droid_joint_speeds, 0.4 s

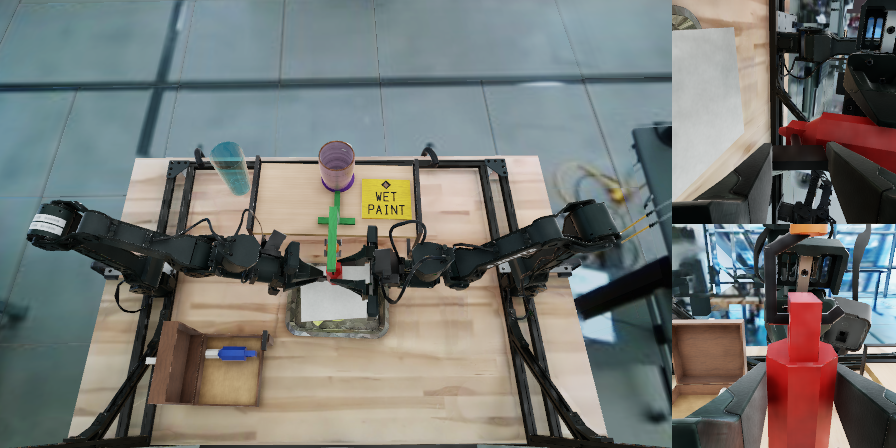R joints 10 89 42 45 11 0, -41 0 249, 3 100 -1, 100 -3 1, 32. L joints -8 77 41 14 -4 -95, -36 45 209, -2 -93 -36, 4 -36 93, 29. Camera -300 -7 1038, 42 1 -91, 0 -100 -1

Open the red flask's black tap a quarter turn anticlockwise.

[0.01, -0.01, 0.01, -0.03, 0.00, 0.01, 0.36, -0.01, 0.00, 0.00, 0.00, -0.01, 0.00, 0.99]
